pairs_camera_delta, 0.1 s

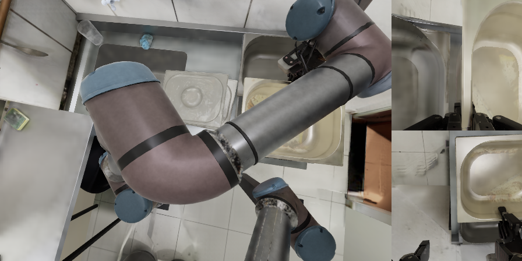R 457 -42 303, 12 -37 92, -99 -15 7, 88. L 329 -143 553, 3 50 87, -14 86 -49, 14. Camera 752, -9 -11 -99

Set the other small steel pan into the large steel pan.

L: position x=-1 y=+10 z=+28 rotation rx=+0.0 ry=+0.1 rz=-0.1 grip=-13
